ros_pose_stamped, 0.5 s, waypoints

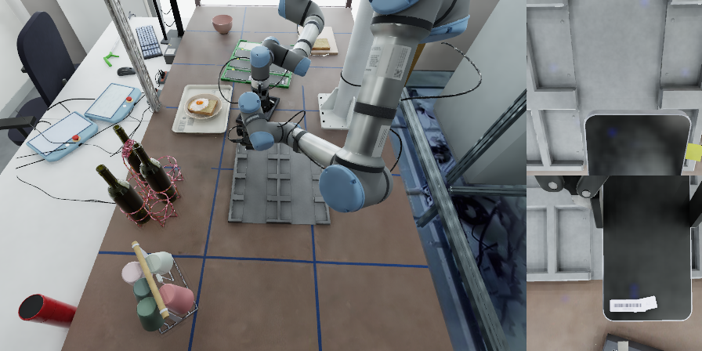R 422 148 97, 0 0 -100, 100 -1 0, 7. L 444 279 86, -1 -35 -94, 100 -1 0, 76. Camera 369 1127 995, 3 -58 -82, -100 -4 -1
right_pose: {position: {x: 0.4221, y: 0.1477, z: 0.0970}, orientation: {x: -0.710, y: -0.704, z: 0.000, w: 0.001}}
right_gripper: {position: 0.0069}
left_pose: {position: {x: 0.4435, y: 0.2788, z: 0.0860}, orientation: {x: 0.701, y: 0.691, z: -0.127, w: 0.123}}
left_gripper: {position: 0.0762}

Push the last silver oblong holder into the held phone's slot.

right_pose: {position: {x: 0.4222, y: 0.1570, z: 0.0980}, orientation: {x: -0.710, y: -0.704, z: 0.000, w: 0.001}}
right_gripper: {position: 0.0061}
left_pose: {position: {x: 0.4436, y: 0.2789, z: 0.0859}, orientation: {x: 0.701, y: 0.691, z: -0.127, w: 0.123}}
left_gripper: {position: 0.0357}
